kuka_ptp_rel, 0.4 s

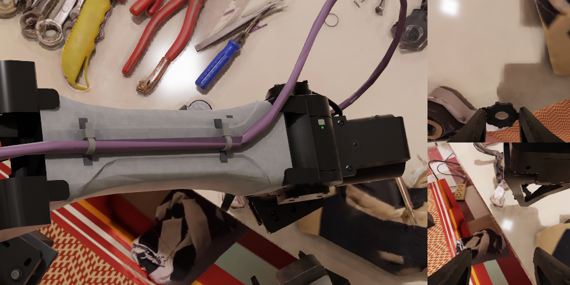R joints -21 48 13 -41 -55 -76, 159 -124 71, 42 71 -56, 87 -49 3, 51. L joints -49 114 79 -57 0 -19, 234 -56 43, -2 2 -100, -49 -87 -1, 26. Camera 131 -56 784, 15 10 -98, 54 -84 0

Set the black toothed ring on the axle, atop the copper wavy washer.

R: PTP_REL {A1 0.31, A2 -0.35, A3 -0.12, A4 0.20, A5 0.06, A6 0.54}
R: GRIP(51.7)
L: PTP_REL {A1 1.89, A2 -2.26, A3 -0.32, A4 -1.70, A5 0.00, A6 -14.37}
L: GRIP(21.5)
